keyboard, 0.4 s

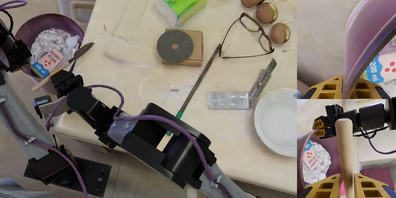R -260 814 293, -72 23 65, 3 -93 36, 11. L -411 942 382, -6 100 0, 85 5 52, 3. Camera 1311, -1 96 28, 100 1 0

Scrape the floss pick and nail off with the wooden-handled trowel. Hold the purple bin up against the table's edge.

R> a51 r7 w21 l1 x11 L> x3
